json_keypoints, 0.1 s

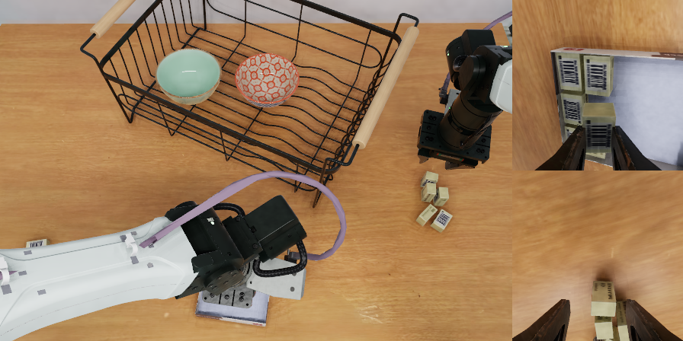R 392 -312 59, 8 -1 -100, -28 -96 -1, 40. L 210 15 53, 27 -8 -96, -95 14 -28, 19. Camera 0 -9 721, 49 0 -87, 0 -100 0
{"right": {"points": [383.2, -310.6, 178.9, 400.9, -283.4, 59.5, 384.1, -341.3, 59.0]}, "left": {"points": [177.1, 25.0, 168.2, 191.3, 17.8, 47.7, 228.6, 12.3, 58.8]}}

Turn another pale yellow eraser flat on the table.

{"right": {"points": [382.9, -311.3, 175.2, 398.2, -283.2, 55.7, 379.9, -340.7, 55.1]}, "left": {"points": [176.2, 22.5, 161.5, 197.2, 16.2, 42.4, 227.2, 12.2, 52.2]}}
